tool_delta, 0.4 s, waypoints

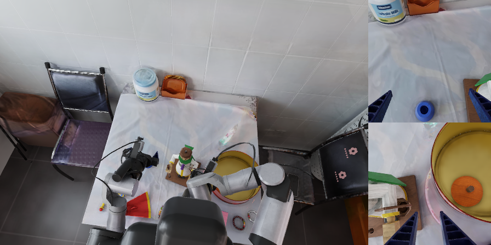R 128 1095 320, 20 82 54, 87 9 -48, 31. L -158 1042 434, 24 57 79, 96 0 -29, 103. Camera 1264, 2 87 49, 100 -2 0

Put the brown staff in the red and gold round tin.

R510437460536512456501
